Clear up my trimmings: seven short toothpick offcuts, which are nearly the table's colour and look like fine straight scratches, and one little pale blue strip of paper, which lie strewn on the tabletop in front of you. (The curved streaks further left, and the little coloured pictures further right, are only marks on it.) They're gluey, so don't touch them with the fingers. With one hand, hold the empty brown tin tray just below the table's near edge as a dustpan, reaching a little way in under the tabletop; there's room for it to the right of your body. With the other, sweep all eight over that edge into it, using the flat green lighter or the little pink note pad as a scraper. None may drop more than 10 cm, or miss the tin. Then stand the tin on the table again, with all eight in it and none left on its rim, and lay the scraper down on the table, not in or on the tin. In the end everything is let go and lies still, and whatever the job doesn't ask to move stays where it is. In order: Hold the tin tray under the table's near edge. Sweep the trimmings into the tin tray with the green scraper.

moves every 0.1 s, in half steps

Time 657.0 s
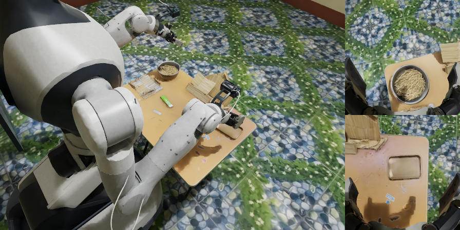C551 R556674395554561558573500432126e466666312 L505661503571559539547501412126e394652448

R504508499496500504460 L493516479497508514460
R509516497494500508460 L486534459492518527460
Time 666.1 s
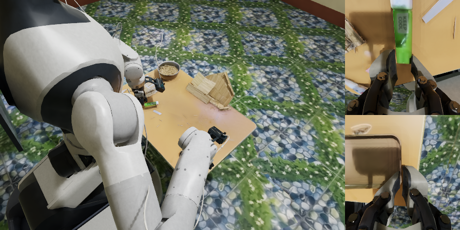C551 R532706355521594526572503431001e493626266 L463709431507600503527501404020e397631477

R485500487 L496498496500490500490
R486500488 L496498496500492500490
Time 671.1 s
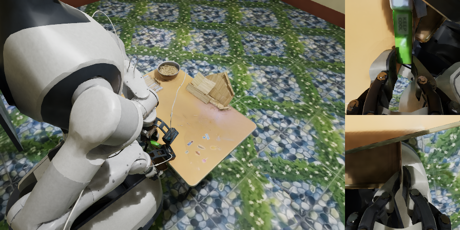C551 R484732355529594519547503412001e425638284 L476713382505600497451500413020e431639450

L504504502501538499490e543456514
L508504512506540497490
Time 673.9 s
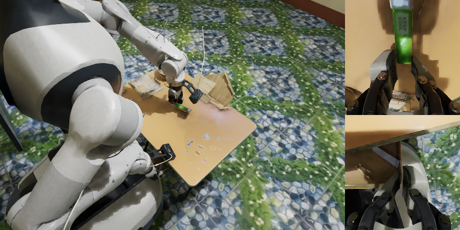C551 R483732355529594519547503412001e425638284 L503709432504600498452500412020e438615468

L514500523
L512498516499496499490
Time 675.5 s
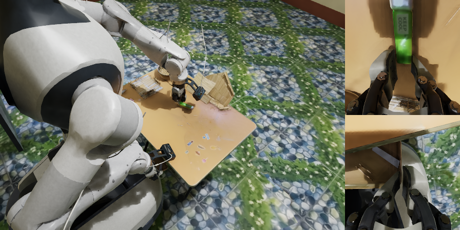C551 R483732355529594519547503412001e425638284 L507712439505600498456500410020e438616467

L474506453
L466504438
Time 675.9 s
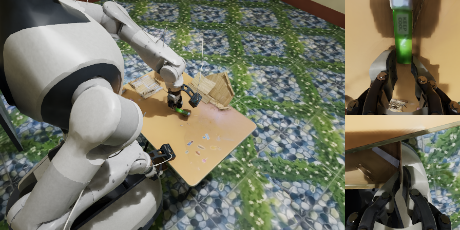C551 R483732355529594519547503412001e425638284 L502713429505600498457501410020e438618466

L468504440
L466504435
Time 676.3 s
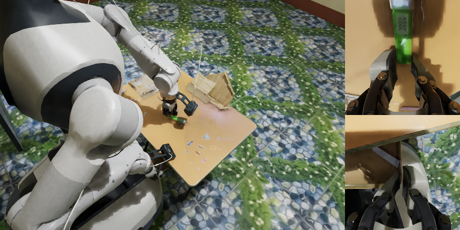C551 R483732355529594519547503412001e425638284 L496713416505600499457501410020e438620464

L466502438500502503490
L465504437
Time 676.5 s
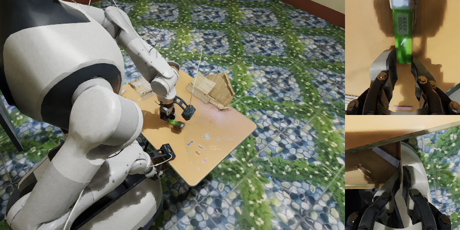C551 R483732355529594519547503412001e425638284 L493713410504600499457501410020e439621462

L466504438
L472502450501514501490
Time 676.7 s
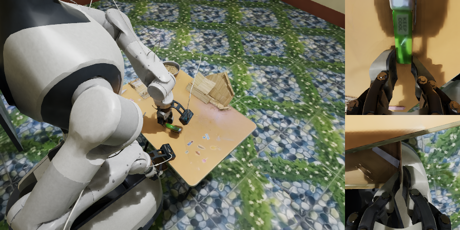C551 R483732355529594519547503412001e425638284 L491713404504600499455501411020e440622460

L476502457500528503490
L480504467501534501490
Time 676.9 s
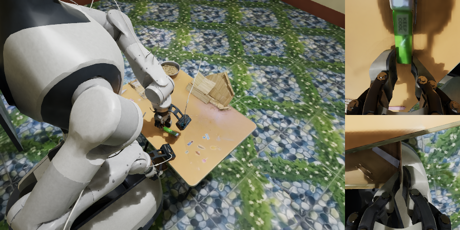C551 R483732355529594519547503412001e425638284 L489713400504600498445501416020e441622459

L481502474501536501490
L478502474501538501490
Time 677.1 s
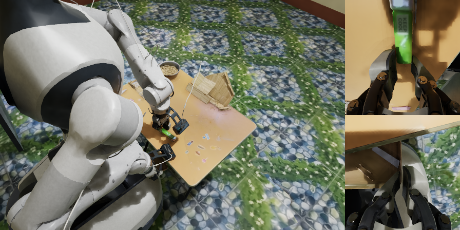C551 R483732355529594519547503412001e425638284 L488713397503600498437500422020e443621458

L478502477501538501490
L471502472501526501490
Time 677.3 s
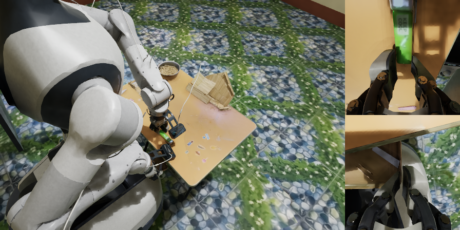C551 R483732355529594519547503412001e425638284 L485713394502600498426501433020e444620457

L465502472500514500490
L464502471500506500490
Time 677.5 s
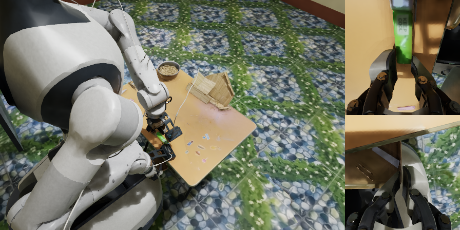C551 R483732355529594519547503412001e425638284 L482713391503600498424501435020e444620456

L467504474e507498490
L471502478e509494492
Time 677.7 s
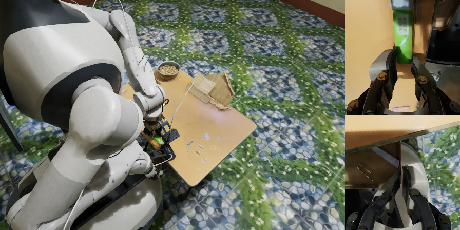C551 R483732355529594519547503412001e425638284 L480713389503600498424501435020e445620455

L475502485
L478502485
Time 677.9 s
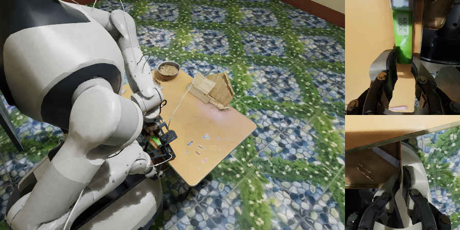C551 R483732355529594519547503412001e425638284 L477713387503600498424501435020e445620455

L478502485
L476502484
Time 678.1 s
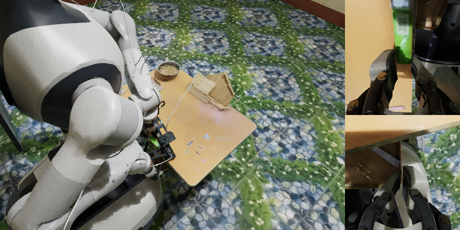C551 R483732355529594519547503412001e425638284 L476713386503600498424501435020e445620454

L478502485
L485494490
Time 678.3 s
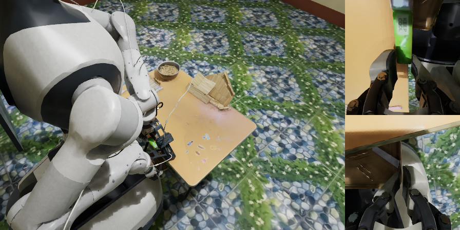C551 R483732355529594519547503412001e425638284 L474712384503600498424501435020e446621454

L493484496e513482499
L519484520e510472510
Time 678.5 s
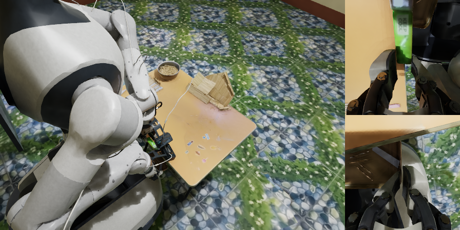C551 R483732355529594519547503412001e425638284 L473711384502600498423500436020e446619454

L543488545501498499490
L540492548
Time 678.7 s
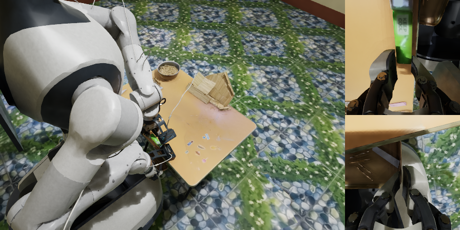C551 R483732355529594519547503412001e425638284 L477710389502600498424500435020e446617456

L543492545501496499490
L547492549500496500490
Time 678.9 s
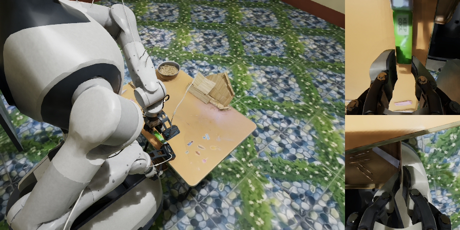C551 R483732355529594519547503412001e425638284 L481709393502600498424500435020e446615458

L544492546
L544494546501494499490
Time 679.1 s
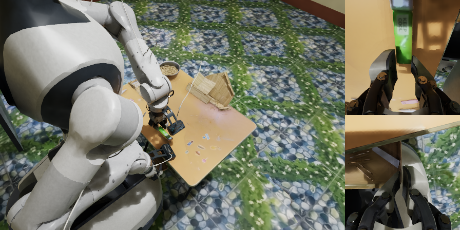C551 R483732355529594519547503412001e425638284 L486708397502600498425500434020e446614459

L547496549
L547498552501494501490
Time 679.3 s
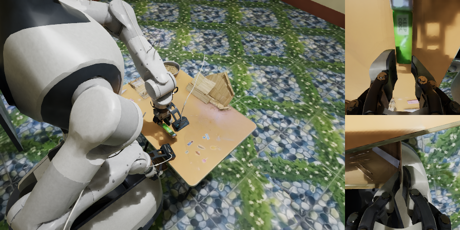C551 R483732355529594519547503412001e425638284 L489708401502600498426500433020e446613460

L548498551501494501490
L551500554501494499490
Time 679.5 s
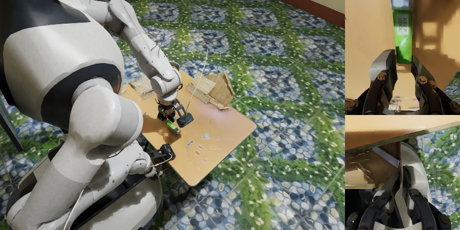C551 R483732355529594519547503412001e425638284 L495708407502600498427500432020e446612460

L552500555501494499490
L549502555
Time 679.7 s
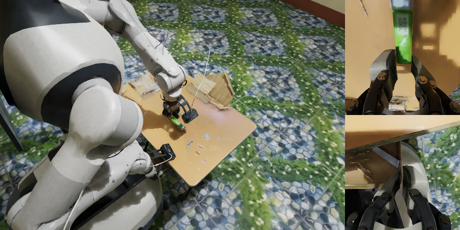C551 R483732355529594519547503412001e425638284 L500708412502600499428500431020e446611460

L554502557501494499490
L551500554501494499490
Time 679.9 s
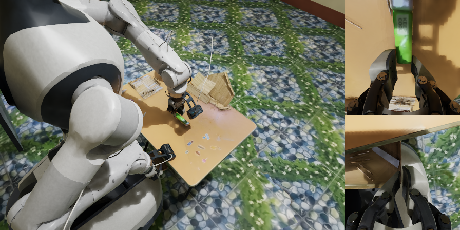C551 R483732355529594519547503412001e425638284 L504708416502600499429501430020e447611460

L551500554500494500490
L551502554
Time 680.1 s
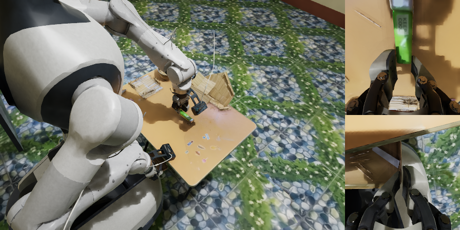C551 R483732355529594519547503412001e425638284 L508708421502600499430500429020e448611459

L548502551501494499490
L530500532
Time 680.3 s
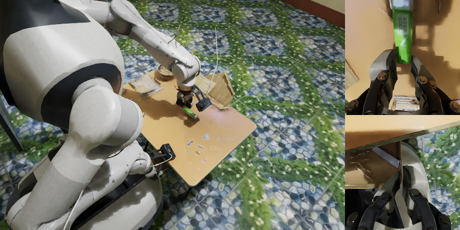C551 R483732355529594519547503412001e425638284 L514708427502600499431501428020e449611457

L523500525
L523500525e505512485
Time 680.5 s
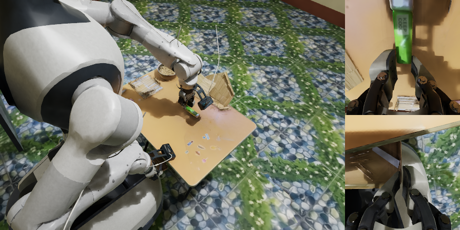C551 R483732355529594519547503412001e425638284 L516708430502600499431501428020e450611456

L525500526500496500490e505512485
L518502516
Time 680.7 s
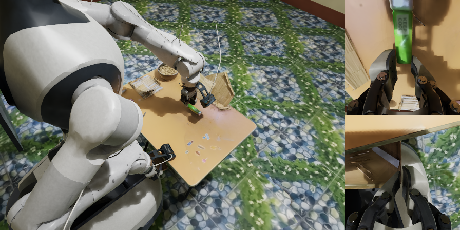C551 R483732355529594519547503412001e425638284 L519708432502600499432501427020e450612454

L514502515
L511502512
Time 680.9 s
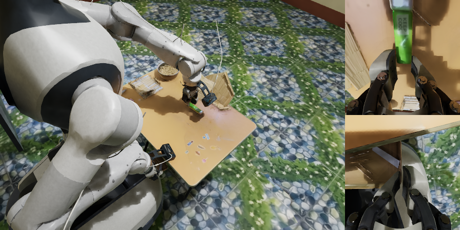C551 R483732355529594519547503412001e425638284 L520708433502600499432501427020e451612453

L510502510
L510502510
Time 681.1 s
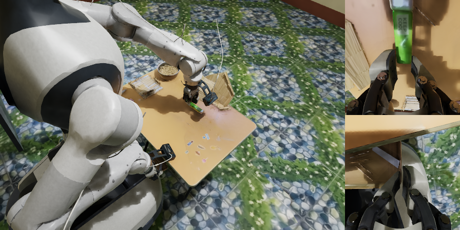C551 R483732355529594519547503412001e425638284 L521708434502600499432501427020e451612453

L510502513500498500490
L508502512
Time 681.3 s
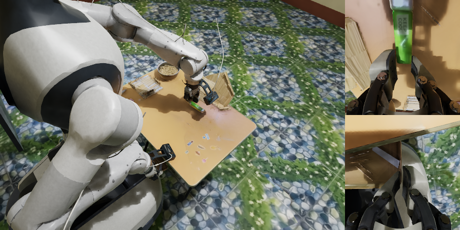C551 R483732355529594519547503412001e425638284 L522708436502600499432501426020e452612451

L504502504
hold
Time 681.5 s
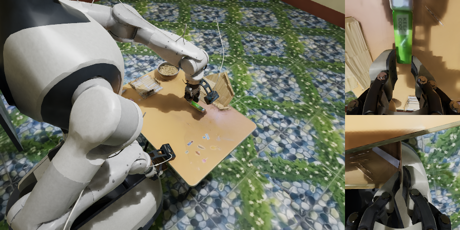C551 R483732355529594519547503412001e425638284 L523708436502600499433501426020e452612451

hold
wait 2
R506500494 L486504497500484500490
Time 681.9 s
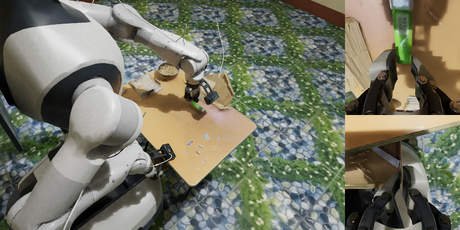C551 R483732355528594519547503412001e425638284 L522708436502600499435501424020e451613452

R513500488 L473506492500468500490
R517500481 L478516494499478501490
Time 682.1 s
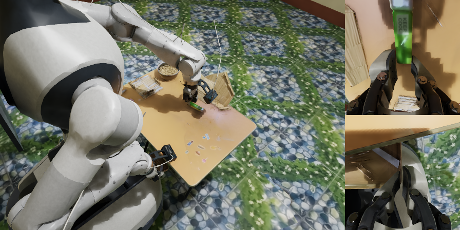C551 R485732353528594519547503412001e425638283 L520709436502600500443501418020e450613454

R517498481 L490524496
R516498479 L497522500
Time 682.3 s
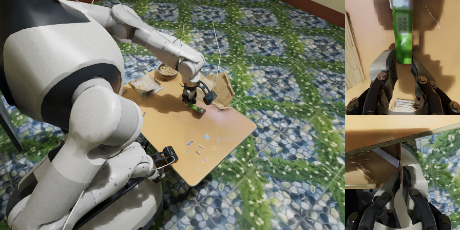C551 R486732352528594519547503412001e426638283 L520711435503600499444501417020e450614453

R516498479 L496516501
R510500488 L484508480
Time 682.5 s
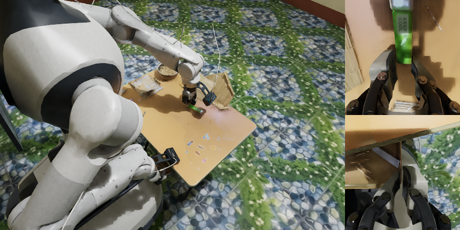C551 R488732350528594519547503412001e426638282 L519713434503600499445501417020e449615453

R504500496 L470504457
L459502442
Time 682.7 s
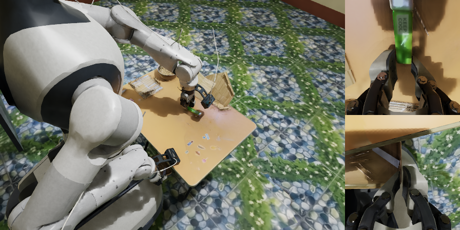C551 R488732350528594519547503412001e426638281 L517713431503600499445501416020e449615454

L458502444500504503490
L459502445
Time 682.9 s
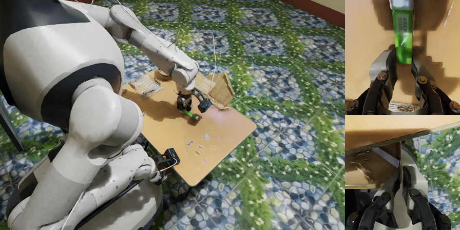C551 R488732350528594519547503412001e426638281 L512713424502600499444501417020e448616455

L462502445
L459502445e490518501
